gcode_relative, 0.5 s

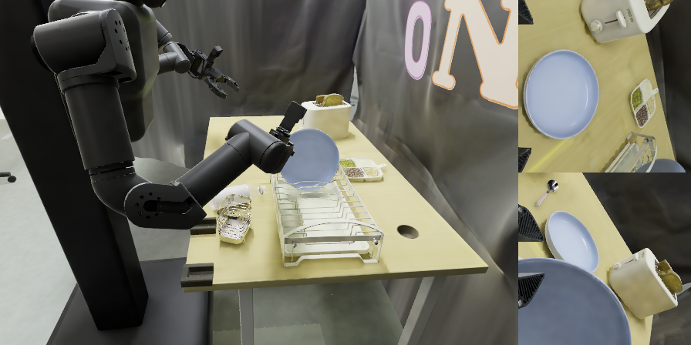R 420 71 196, 22 90 -37, 82 -38 -42, 32. L 271 542 223, 72 -40 -57, -48 -87 1, 108. Camera 269 -828 614, 7 86 -50, 100 -8 0

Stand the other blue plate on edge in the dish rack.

T1 G91 G1 X-16.5 Y-16.0 Z19.5 A0.0 B0.0 C0.0 S32.2
